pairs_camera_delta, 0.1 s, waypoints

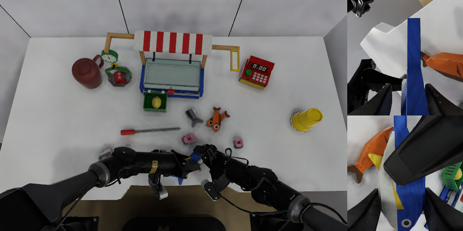R 86 122 694, -57 -19 80, -51 -68 -53, 44. L 55 149 685, 85 13 52, -47 -28 84, 34. Camera 757, 0 -31 -95

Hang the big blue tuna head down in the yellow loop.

R: position x=+0 y=+0 z=+0 rotation rx=+0.2 ry=+0.0 rz=-0.3 grip=-6 | L: position x=-1 y=+0 z=+2 rotation rx=+0.2 ry=-0.5 rz=-0.7 grip=-8
